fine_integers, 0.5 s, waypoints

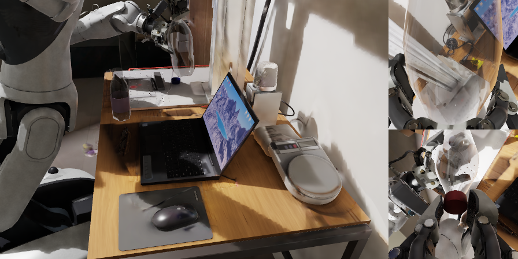R 395 -149 372, 34 47 -82, 9 -88 -47, 32. L 443 -93 256, 54 -81 -23, -77 -36 -52, 104. Camera -129 -1111 624, 45 71 -54, 86 -52 3
39472,-14908,37182,-26038,0,-4818,3186,44293,-9320,25625,16245,-15991,17638,10421

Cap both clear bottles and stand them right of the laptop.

39255,-14953,37041,-26041,13,-4672,2084,44605,-8762,25049,16468,-16082,17520,12058
